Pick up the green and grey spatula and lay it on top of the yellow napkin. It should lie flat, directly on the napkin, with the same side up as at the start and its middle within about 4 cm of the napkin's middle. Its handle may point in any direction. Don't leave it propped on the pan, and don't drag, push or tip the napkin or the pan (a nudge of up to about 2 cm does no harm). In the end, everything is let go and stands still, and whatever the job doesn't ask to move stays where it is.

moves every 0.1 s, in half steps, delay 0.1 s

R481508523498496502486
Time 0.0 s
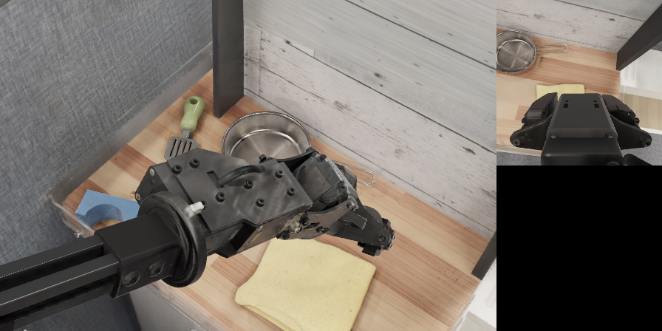C554 R519616319536584540414514549051

R465520544493492505486
R453524560491486508493
R470520537493490505500
R469522533493490505500
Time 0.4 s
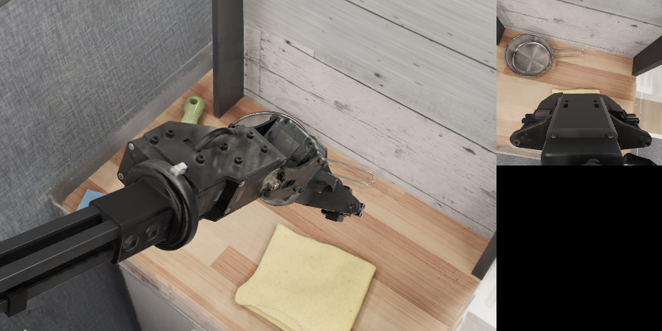C554 R513617327532586541411512545037

R463524546491490508500
R454530556489488508500
R452530556489488508500
R450532557489486508500
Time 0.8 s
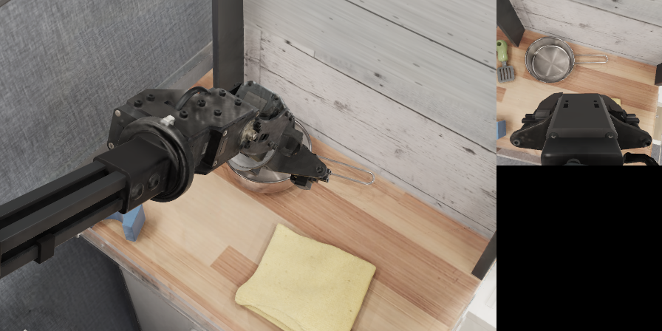C554 R506620337526588540409509540037

R450532557489486508500
R454532554489488508500
R454532556491488506500
R454534554489488506500
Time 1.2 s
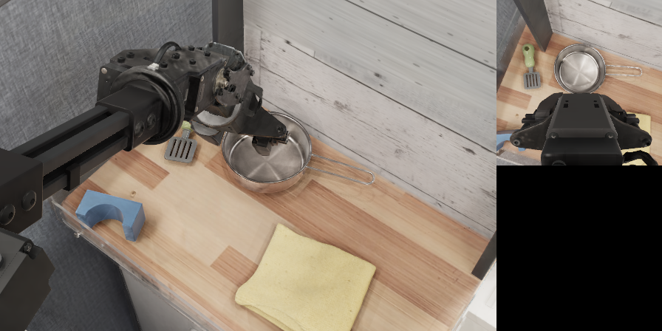C554 R497624349518591538406506533037

R470526529490492504500
R472528529492492503500
R466534542491492506500
R459538549491490506500
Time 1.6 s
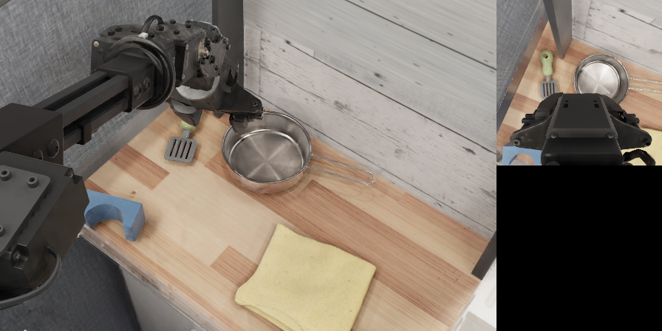C554 R492627357514592536404504527037

R470530529492492503500
R479530522492494503500
R483532519493496505500
R483532519493494505500
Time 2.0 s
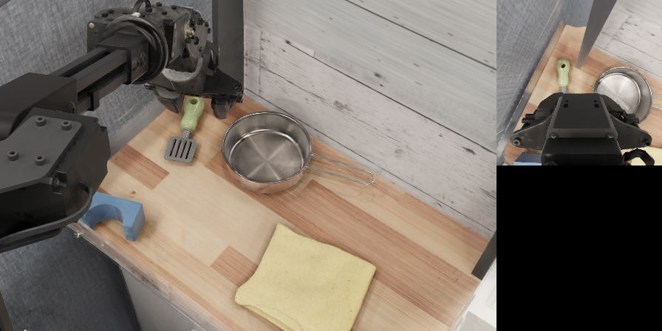C554 R487631364510594533402502522037

R484530513492494501500
R487526510494496501500
R489522508494496501500
R489522506494496501500
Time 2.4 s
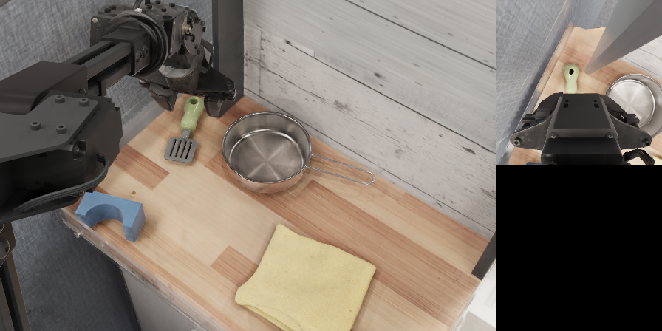C554 R485635368507595532402500521037

R489520506496496503500
R489520506496496503500
R490520504494496501500
R494516501
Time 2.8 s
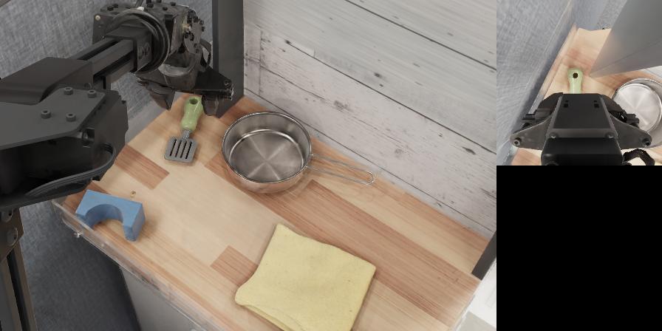C554 R484637370505595531402499520037

R493514497
R495512495
R495512495
R495512497
R495510497
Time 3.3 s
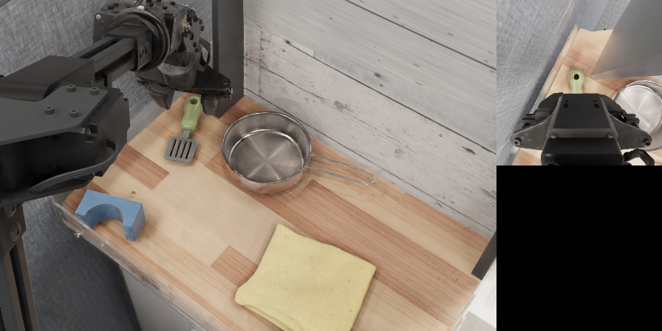C554 R483637370505595531402499520037

R495508497
R498506498
R500504498
hold
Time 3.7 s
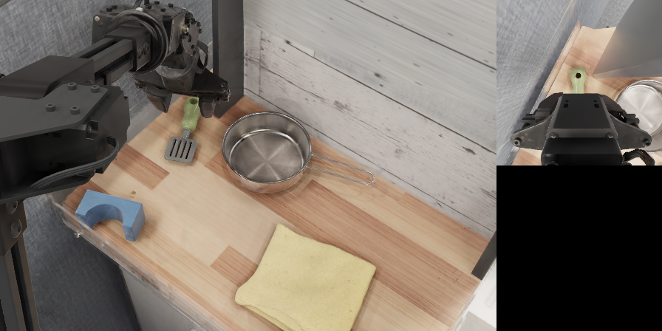C554 R483638370505595530402499519037

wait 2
R500516502
R501528508
R501532508500498498500
R502524510
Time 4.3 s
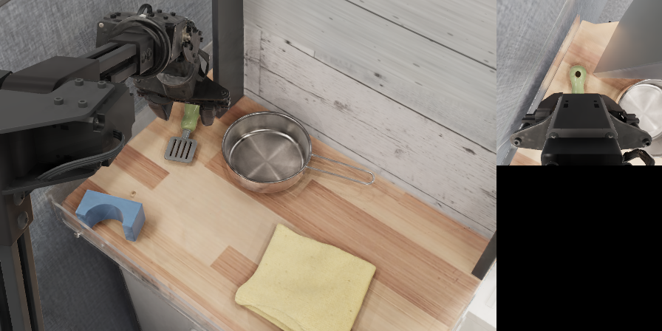C554 R483642370504596528402499519037

R502516510
R502512510
R502512510
R502512510
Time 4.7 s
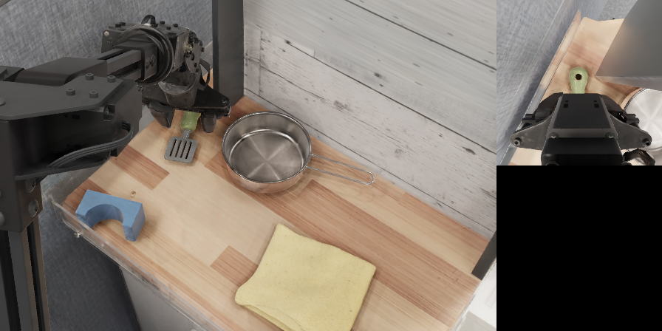C554 R483646371504596527402499519037

R501512508
R501508508
R501502506
R501498504
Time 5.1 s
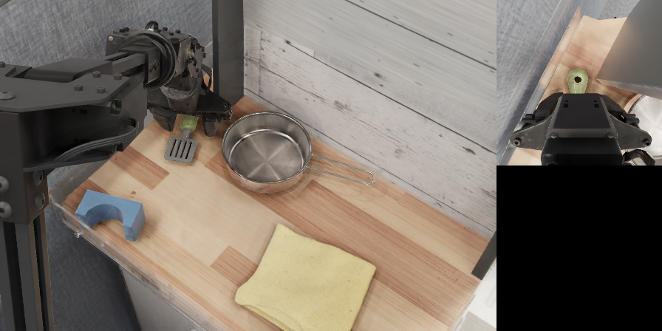C554 R483648372504596527402499519037

R499496506
R499496506
R499498504
R501496504
hold
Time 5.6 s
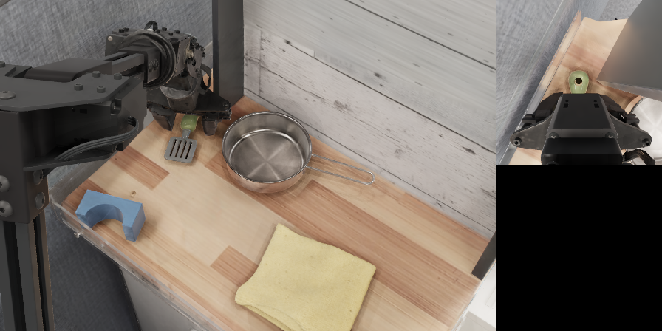C554 R483648372505596528402499518037

hold
R502500502502500500462
R502500500500500502462
R500500500500500500477
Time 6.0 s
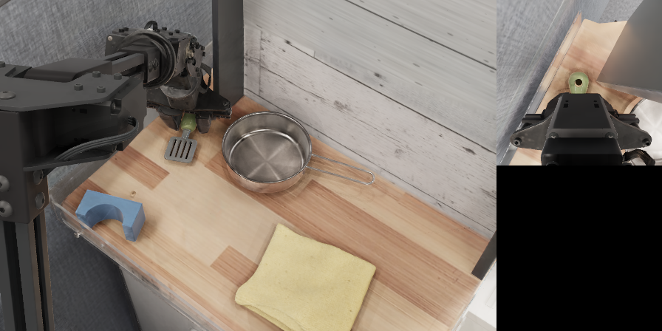C554 R483648373505596529402499518020

R500500500500500500482
R500500500500500500482
R502500498500500500482
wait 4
R506464477500506500490
R513426455500512500490
R525432443502512500490
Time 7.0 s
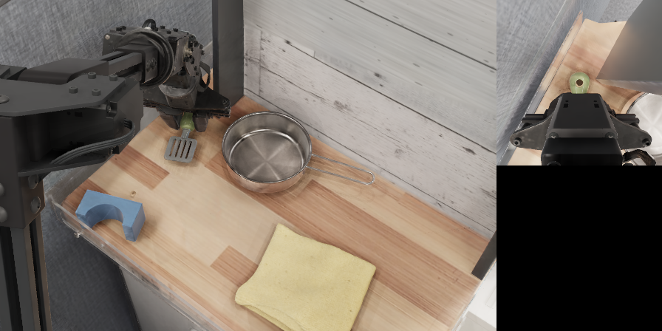C554 R482644371505596529402500517018

R539456441502514500490
R546476436500514500490
R530488459500510500490
R530488461500508500490
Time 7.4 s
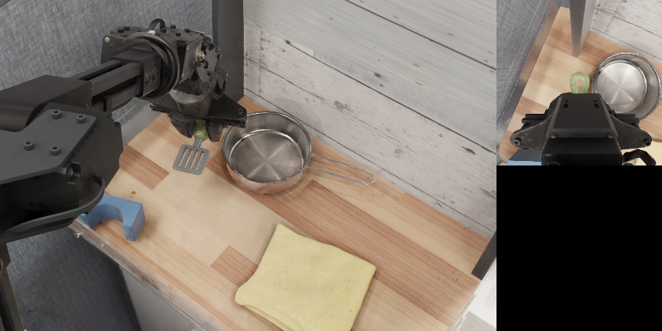C554 R488637361507596529403500525018

R536492448500508500490
R547492438502512500490
R532492462502510500490
R532496460502508500490
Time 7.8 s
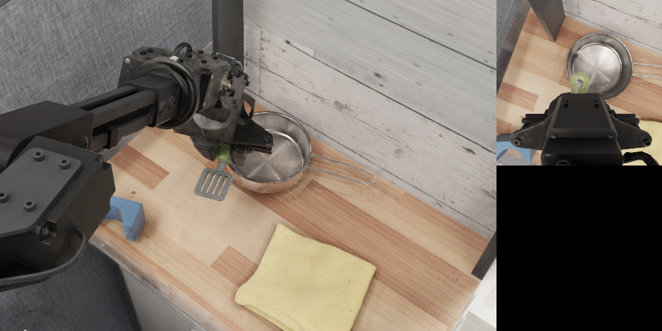C554 R495635351509595528405500530018

R538498447502508500490
R548498434500514500490
R534496458500510500490
R530502461502510500490
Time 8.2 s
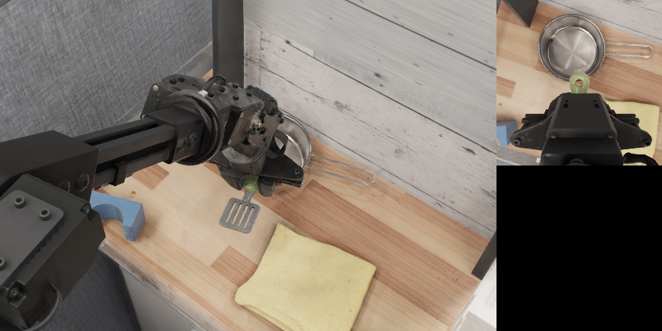C554 R502634341511595528406501534018

R536506450502510500490
R548506436500514500490
R532504458500510502490
R523516468502508500490
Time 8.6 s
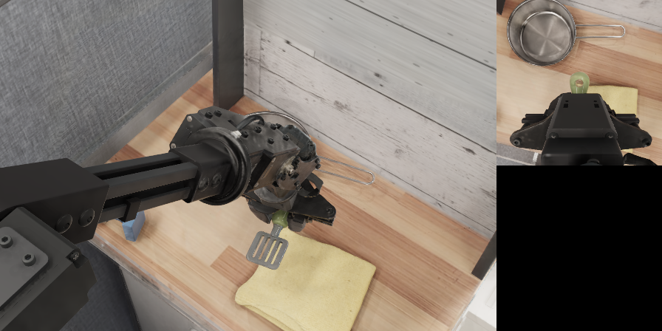C554 R509636332512595527408501539018

R523526468502508500490
R523528464500510502490
R519524469500510502490
R516522475498508500490
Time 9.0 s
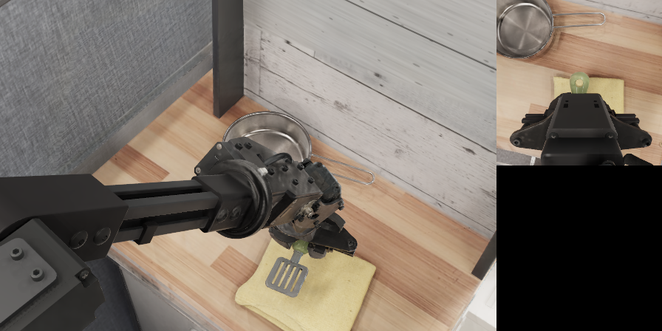C554 R513639327514595529409501542018

R511516480
R506516487
R503518491
R501518494
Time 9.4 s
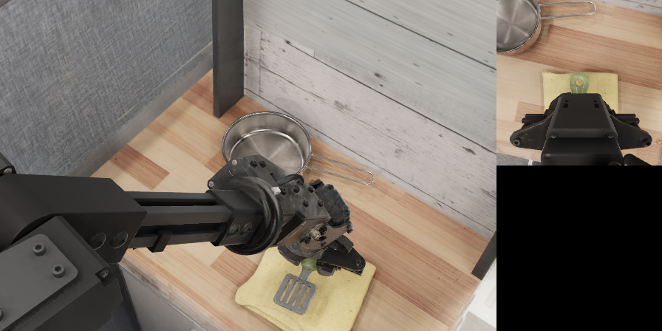C554 R515642325516595528410502544018

R501518494
R503518493
R503516491
R501512492
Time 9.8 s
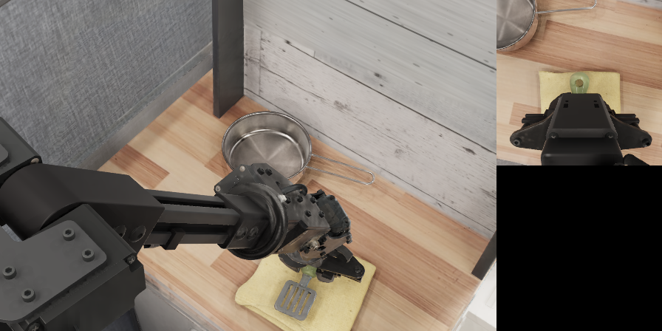C554 R515645325515595528410502544018

R501506494
R501504496
R501502496
R501502496
R501504494
hold
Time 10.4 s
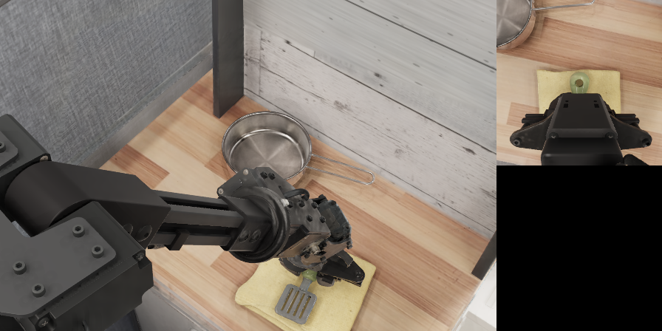C554 R515646324515595528410501544018

hold
hold
hold
R500500500500500500520
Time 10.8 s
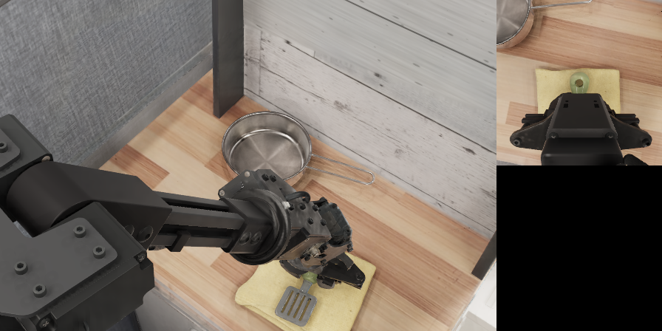C554 R515646324515595527411501545018

R500500500500500500520
R500500502500500500516
hold
hold
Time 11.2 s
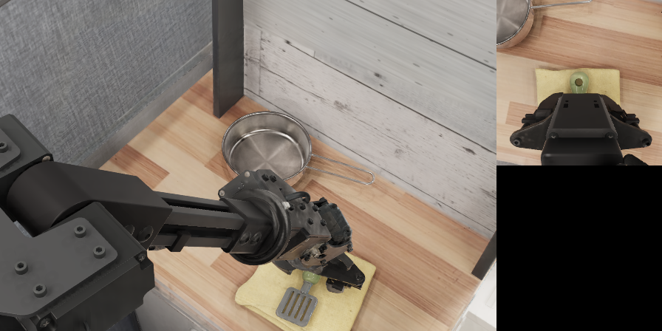C554 R515646324515595527411501545037

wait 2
R500458500
R500418500
R494392491
R489388483505502495500
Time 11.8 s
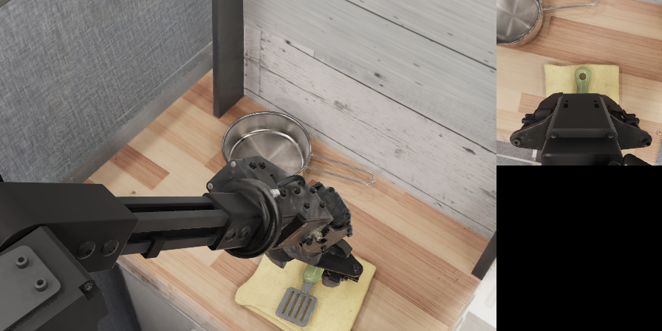C554 R513638322512596526410500544037

R492432487
R502472500
R502494500
R502496500
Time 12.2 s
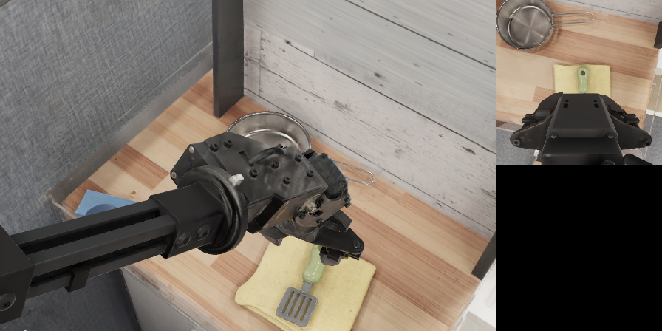C554 R512626321514595528410500544037

R502496500
R502496500
hold
hold
hold
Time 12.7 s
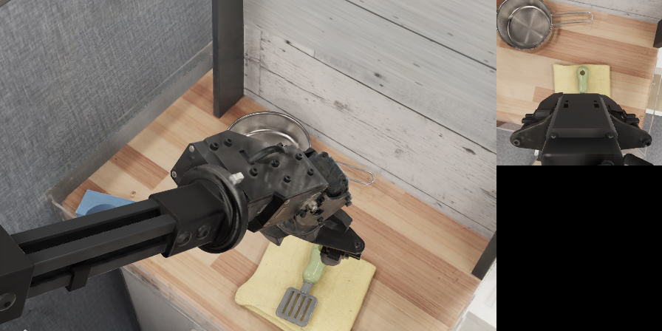C554 R512626321514595528410500544037

hold
hold
hold
hold
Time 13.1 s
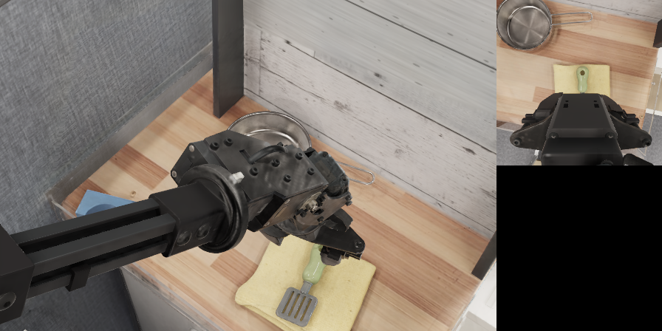C554 R512626321514595528410500544037

hold
hold
hold
hold
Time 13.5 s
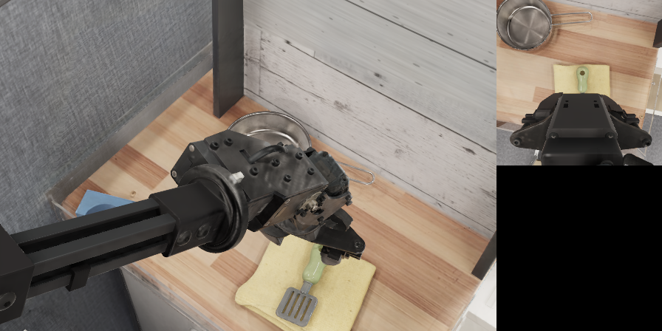C554 R512626321514595528410500544037

hold
hold
hold
hold
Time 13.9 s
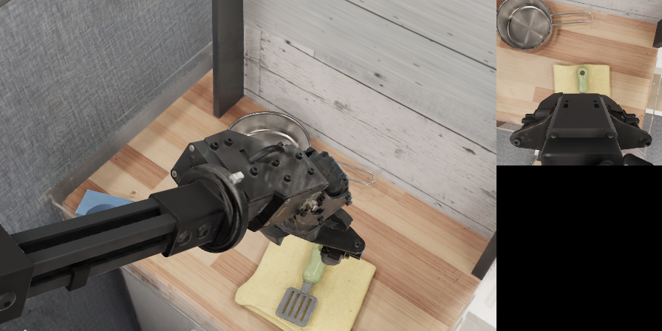C554 R512626321514595528410500544037

done
